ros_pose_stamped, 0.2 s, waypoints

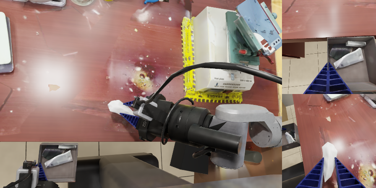R 202 59 88, 26 66 -71, 93 -37 0, 26. L 57 287 -6, 63 -6 -77, -9 -100 0, 2. Camera 154 199 710, 14 -29 -95, -4 -96 28
right_pose: {position: {x: 0.2019, y: 0.0589, z: 0.0880}, orientation: {x: -0.763, y: -0.521, z: -0.318, w: 0.215}}
right_gripper: {position: 0.0264}
left_pose: {position: {x: 0.0571, y: 0.2870, z: -0.0055}, orientation: {x: 0.941, y: -0.041, z: 0.337, w: 0.015}}
left_gripper: {position: 0.0019}

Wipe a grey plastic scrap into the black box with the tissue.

right_pose: {position: {x: 0.2020, y: 0.0588, z: 0.0879}, orientation: {x: -0.763, y: -0.520, z: -0.318, w: 0.216}}
right_gripper: {position: 0.0158}
left_pose: {position: {x: 0.0524, y: 0.2858, z: 0.0394}, orientation: {x: 0.942, y: -0.043, z: 0.332, w: 0.016}}
left_gripper: {position: 0.0000}
